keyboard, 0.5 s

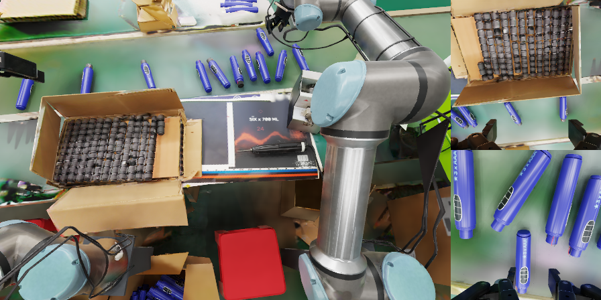R 209 619 826, -12 93 36, -95 0 -31, 44. L -426 345 317, -1 89 45, -100 -2 2, 87. Camera 758, 0 92 40, 100 0 0

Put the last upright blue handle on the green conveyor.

R> r9 s3 x1
